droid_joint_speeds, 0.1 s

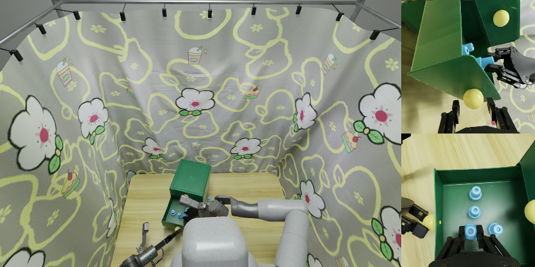R joints 71 31 -99 -108 74 36 -9, 345 105 152, 19 64 -75, 96 -29 0, 18. L joints 45 33 -5 -110 -80 31 -31, 272 145 116, 62 -76 -21, -9 -33 94, 45. Camera -81 47 1257, 68 -3 -73, -3 -100 1

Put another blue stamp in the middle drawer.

[-0.07, -0.04, -0.05, 0.07, -0.07, -0.08, 0.00, 1.00, 0.00, 0.00, 0.00, 0.00, 0.00, 0.00, 0.00, 0.36]
